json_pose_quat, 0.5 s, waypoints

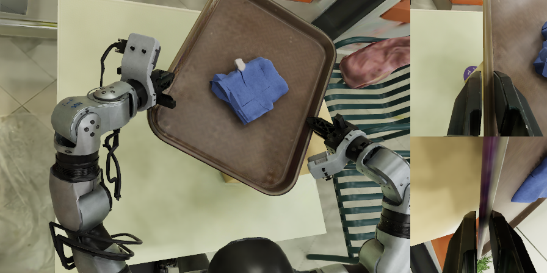R 334 -231 373, 69 22 -69, 35 73 58, 9. L 415 73 351, 62 -65 -44, -44 -75 49, 10. Camera 136 212 870, 28 -36 -89, -6 -93 35
{"right": {"position": [0.334, -0.231, 0.373], "rotation": [0.320, 0.283, 0.874, 0.230], "gripper": 0.009}, "left": {"position": [0.415, 0.073, 0.351], "rotation": [0.338, 0.843, -0.101, 0.406], "gripper": 0.010}}

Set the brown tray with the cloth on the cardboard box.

{"right": {"position": [0.293, -0.304, 0.385], "rotation": [0.322, 0.350, 0.837, 0.272], "gripper": 0.000}, "left": {"position": [0.405, -0.008, 0.353], "rotation": [0.330, 0.861, -0.143, 0.360], "gripper": 0.000}}
